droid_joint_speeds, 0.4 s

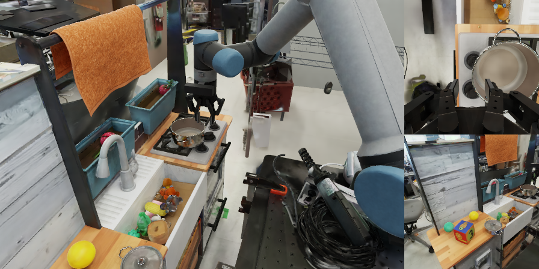R joints -220 -48 94 -136 -90 226, 586 -324 134, 0 0 -100, 100 7 0, 40. Camera 276 515 664, 30 -78 -56, -93 -36 0

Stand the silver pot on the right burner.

[0.00, 0.09, 0.00, -0.08, 0.00, -0.02, 0.53]
